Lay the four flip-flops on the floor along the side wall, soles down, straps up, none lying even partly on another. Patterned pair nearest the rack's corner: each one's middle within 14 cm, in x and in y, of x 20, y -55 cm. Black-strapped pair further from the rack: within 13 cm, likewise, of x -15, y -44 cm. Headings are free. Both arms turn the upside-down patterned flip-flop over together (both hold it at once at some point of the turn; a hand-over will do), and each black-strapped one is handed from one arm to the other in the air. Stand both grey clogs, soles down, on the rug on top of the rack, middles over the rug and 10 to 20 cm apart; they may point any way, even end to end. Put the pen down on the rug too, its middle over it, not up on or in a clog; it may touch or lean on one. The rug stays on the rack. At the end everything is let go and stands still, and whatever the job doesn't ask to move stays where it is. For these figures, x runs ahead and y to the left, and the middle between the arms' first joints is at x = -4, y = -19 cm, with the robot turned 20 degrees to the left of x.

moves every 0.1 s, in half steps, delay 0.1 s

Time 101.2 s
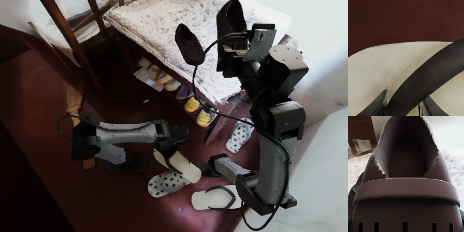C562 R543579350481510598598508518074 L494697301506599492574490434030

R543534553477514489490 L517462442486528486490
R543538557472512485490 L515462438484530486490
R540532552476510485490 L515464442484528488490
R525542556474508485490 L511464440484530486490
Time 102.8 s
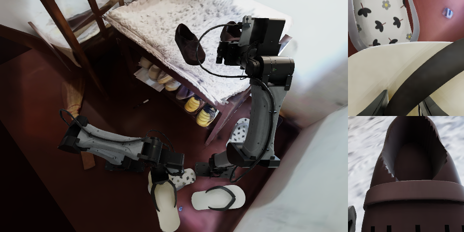C562 R552599369493550586600505505097 L489689271506595469520469407030

R507502487499502492500 L472470433473544495490
R506492463 L472468435471544495490
R502478435504502498500 L472468437471542495490
R502462415510502499500 L475468441471538495490
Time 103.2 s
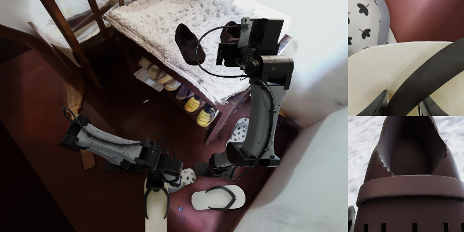C562 R553600368496553585600502504098 L484688263499592461498461408030

R503458423512500501500 L480468448475532497490
R496450428518498500500 L478468448475532497490
R488448435522492499500 L478466446473534497490
R489464455516494500500 L482468454475528497490
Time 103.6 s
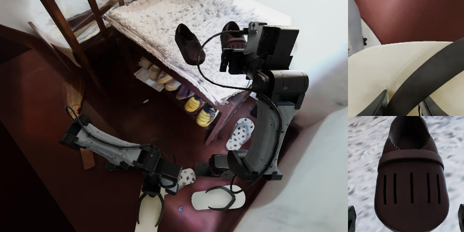C562 R553594356496547588600501505098 L481687258493589456484455412030

R479460462520488502500 L485466455475526497490
R470460471522486501500 L485468457475524497490
R467464474522484501500 L485466455478524499490
R473482477514486502500 L487468459478520499490
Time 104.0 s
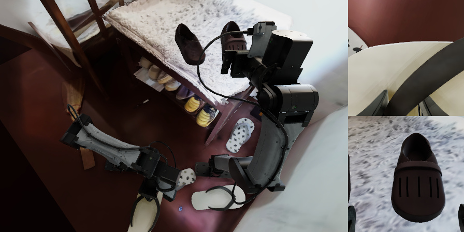C562 R550585350491534593600500510098 L479686254490587452474451417030

R476492487510488503500 L490468463480518498490
R475498495508488501500 L492468465480518498490
R474500499506488501500 L492468465480518498490
R480502498504490502500 L494468466480516500490
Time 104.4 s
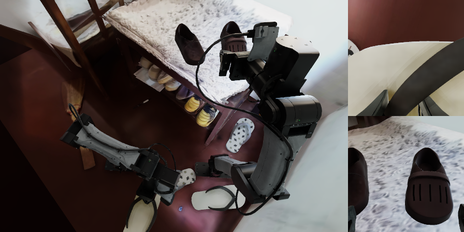C562 R546581347485525596599500516098 L477685252487585450469448420030

R482502498504490502500 L494470466482514500490
R481502496504490502500 L494470466482514500490
R479502496506490501500 L494470466482514500490
R479504496504490502500 L496470468482512500490
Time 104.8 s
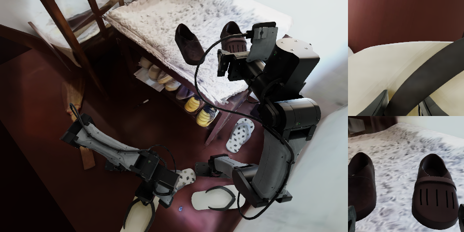C562 R544579346481521596598499520098 L476684250485584449465447423030

R488508499500494500500 L498470470484510500490
R492510501 L501470474484508500490
R494508503 L501472474484508500490
R495510505 L503472475484508500490
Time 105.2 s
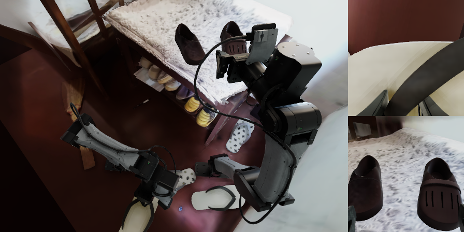C562 R543578344478518596597499522098 L475684250484584448464446424030

R496510504 L503472475486508500490
R496510504 L502476480488506501490
R496508502 L496484486492504503490
R498504500 L495492493494502503490
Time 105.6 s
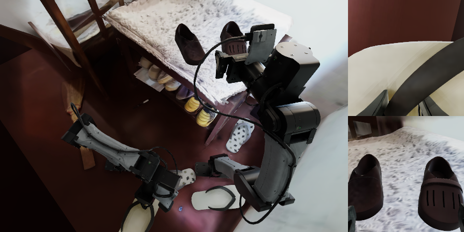C562 R542579345478518596597499523098 L477682247484582445461443427030

L498498496
hold
hold
hold
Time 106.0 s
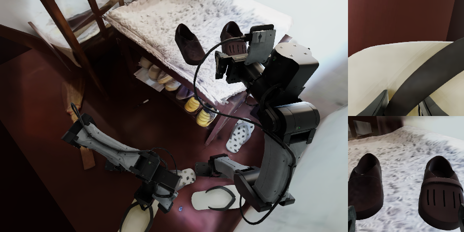C562 R542580345478519596597499523098 L476681246482580443461441429030

R477488491512488503500
R455476481525476503500
R440476471527468505500
R437474461527464505500
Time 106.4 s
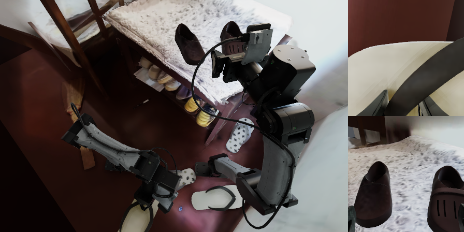C562 R538577344470509595595498530098 L476681246482580443461441429030

R435474457527462505500
R434472455527462503500
R431480458524462501500
R432478456524462499500
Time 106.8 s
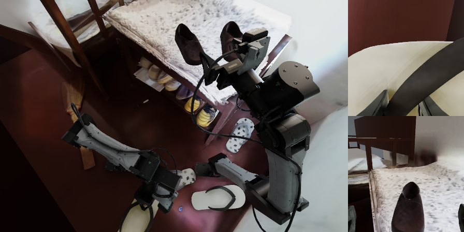C562 R528571337452491587588495547098 L476681246482580443461441429030

R440476449524462499500
R443472444524462499500
R459484459516474498500
R460486454514474496500
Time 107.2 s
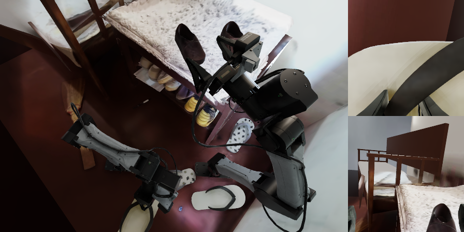C562 R516565328433477570574488567098 L476681246482580443461441429030

R459482446515470494500
R471482455514476496500
R470482449515474492500
R464480436517468490500
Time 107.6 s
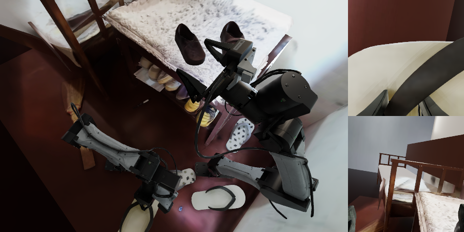C562 R510564321423475558563482576098 L476681246482580443461441429030

R474480447515474492500
R471492445514474486500
R466506437514470482500
R474502453513478486500
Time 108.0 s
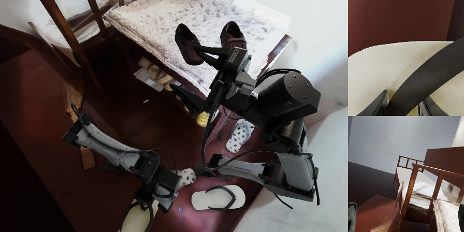C562 R505563312413476543549474583098 L476681246482580443461441429030

R478506452512478484500
R477512440514474482500
R484506450513478486500
R484510452513480486500
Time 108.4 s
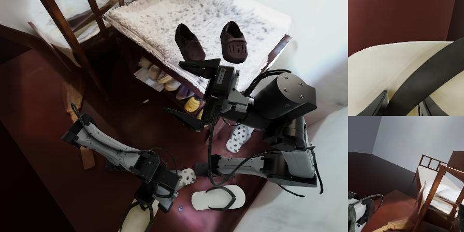C562 R499566300404484522526463589098 L476681246482580443461441429030

R484514446512478484500
R487510455511482487500
R487512455511484487500
R484518448512482482500
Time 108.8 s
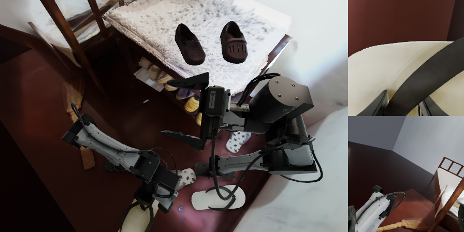C562 R496570290400493506508457590098 L476681246482580443461441429030

R487516455510486485500
R483520460510488485500
R483526456510486483500
R483526456508486483500
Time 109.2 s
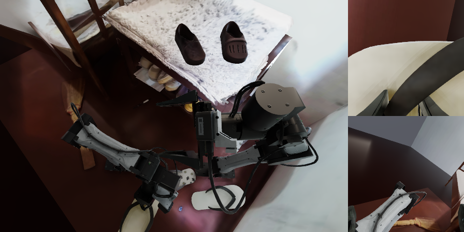C562 R493576280400504491490452587098 L476681246482580443461441429030

R477530456508488483500
R473538457506488481500
R471544455506488479500
R478530470504494485500
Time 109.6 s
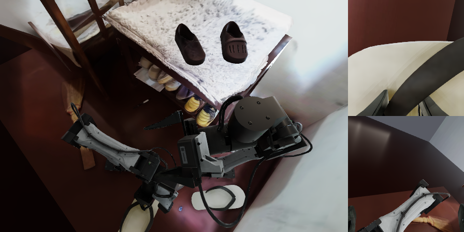C562 R489583271403517481475450583098 L476681246482580443461441429030

R476536471504494485500
R474546467504494481500
R467562458505490475500
R472552467504494479500
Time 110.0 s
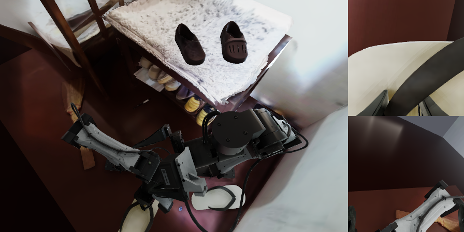C562 R484589264407526475465450579098 L476681246482580443461441429030

R470556465504492479500
R471562459503492477500
R468570451503490473500
R475558461501492478500
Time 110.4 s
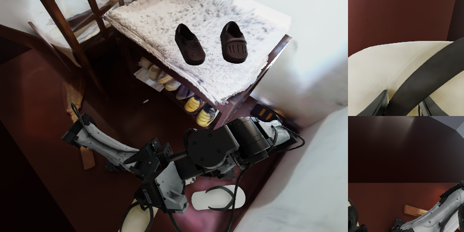C562 R479598258411536472456451575098 L476681246482580443461441429030

R473560459501492476500
R477560454501490476500
R472570447501490472500
R477556458499492476500
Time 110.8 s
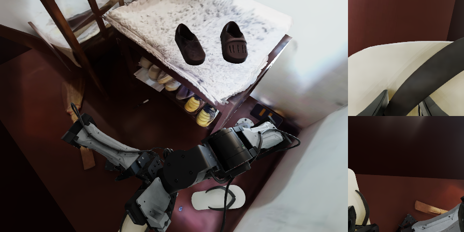C562 R474607251418547469447454571098 L476681246482580443461441429030

R479558458499492476500
R481560454499492476500
R478570446501490472500
R483558458499494476500
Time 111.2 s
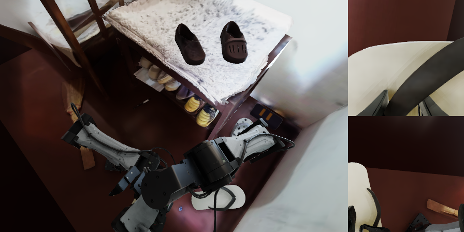C562 R471615246424555466440458568098 L476681246482580443461441429030

R485558459499494476500
R487558457499494476500
R484570452501492472500
R487556461499494476500
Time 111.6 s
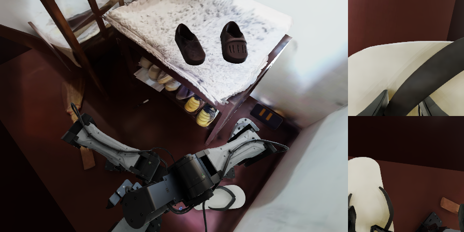C562 R467627238434567465431465563098 L476681246482580443461441429030

R492556465499496476500
R496556464499496474500
R495566460499496472500
R494554464497496476500
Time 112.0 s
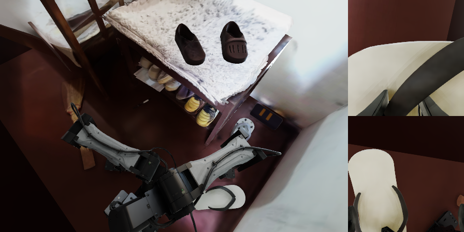C562 R465638233445576465424473559098 L476681246482580443461441429030

R498542470498498480500
R501536476498498482500
R501534478498500482500
R500530480498500484500
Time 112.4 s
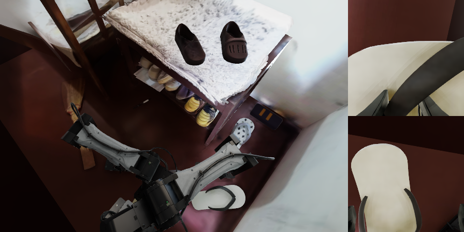C562 R464646229454581465420480557098 L476681246482580443461441429030

R500524482496500486500
R500518484497500488500
R500516486497500490500
R500516486497502490500
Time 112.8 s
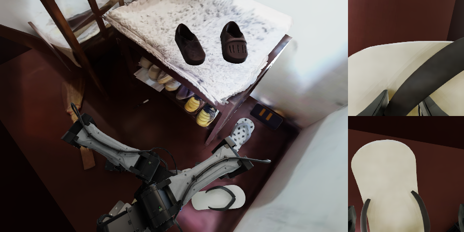C562 R464651228459584465419484556098 L476681246482580443461441429030

R500516486499502490500
R500518486499502488500
R501514488499502490500
R499504490497502494500
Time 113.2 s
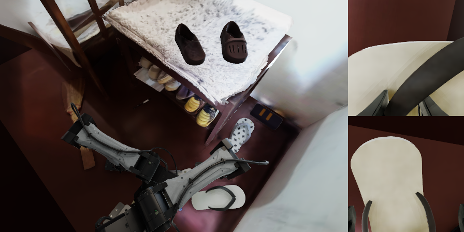C562 R464654227462586465418486556098 L476681246482580443461441429030

R499494492
R501494492
R499494492
R499494492
R499494492
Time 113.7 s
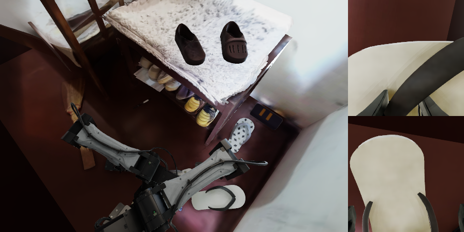C562 R464654227463586465418487556098 L476681246482580443461441429030

R499496494
R500498496
hold
hold
